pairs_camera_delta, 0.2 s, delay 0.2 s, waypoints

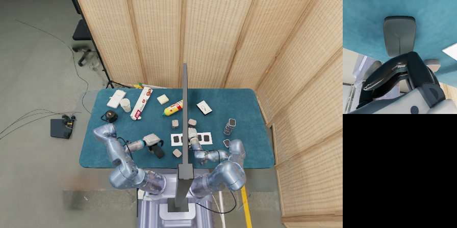R 94 177 1330, -64 45 62, -8 -85 52, 69, tips -26 88 120, -39 145 132, -35 80 77, -48 80 63, -63 77 56. L -100 244 1266, 38 81 45, 77 -54 34, 67, tips 16 87 121, 33 143 134, 34 76 83, 44 79 65, 61 78 58. Camera 1266, -1 -53 -85

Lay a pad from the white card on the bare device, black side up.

R: position x=+0 y=+4 z=+5 rotation rx=+0.0 ry=+0.1 rz=-0.1 grip=-1 thumb thumb_x=+0 thumb_y=+0 thumb_z=+0 index index_x=+0 index_y=+0 index_z=+0 | L: position x=+1 y=+0 z=+0 rotation rx=+0.4 ry=-0.2 rz=-0.4 grip=+6 thumb thumb_x=+0 thumb_y=+0 thumb_z=+0 index index_x=+0 index_y=+0 index_z=+0
